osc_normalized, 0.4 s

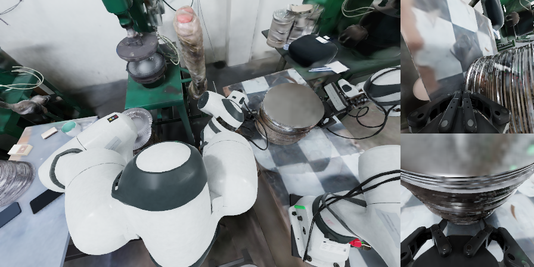R 424 -342 17, -16 67 -72, 97 26 2, 90. L 387 -106 15, 33 -62 -71, 7 -74 67, 1. Camera -99 -9 708, 46 19 -87, 21 -97 -10

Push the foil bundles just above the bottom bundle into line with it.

[0.009, -0.026, 0.002, -0.002, 0.014, 0.004, -1.00, -0.003, -0.001, -0.002, 0.000, 0.000, 0.000, 0.99]
